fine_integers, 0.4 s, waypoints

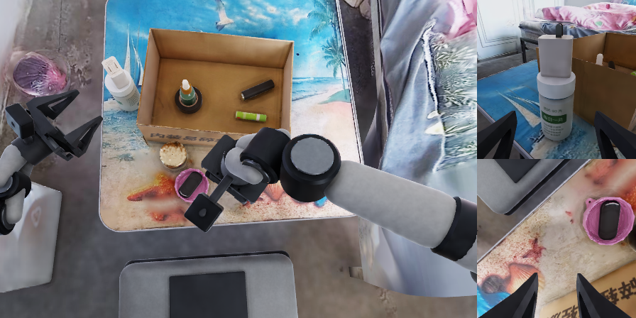R 327 -65 120, -11 9 -99, 65 76 0, 33. L 494 203 96, 64 -77 -3, -77 -64 -1, 69. Camera 222 -35 737, 24 -7 -97, -7 -100 5
32743,-6477,12045,-10368,-28179,-707,3318,49414,20331,9555,17220,-8184,16869,6863

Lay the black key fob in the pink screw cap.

32979,-6805,12612,-10290,-28421,-842,3277,49384,20392,9579,17199,-8256,16881,6875
